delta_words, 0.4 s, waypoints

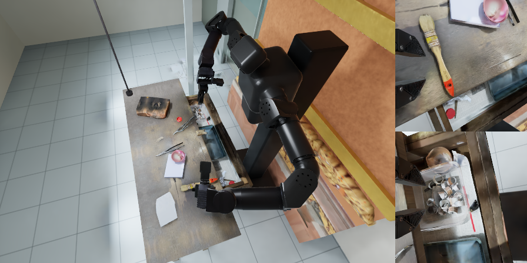R 13 1022 987, -17 99 -3, 10 -2 -100, 38. L 32 977 341, 3 91 42, 100 0 -7, 38. Camera 1074, 0 82 58, 100 0 0

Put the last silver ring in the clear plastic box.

done
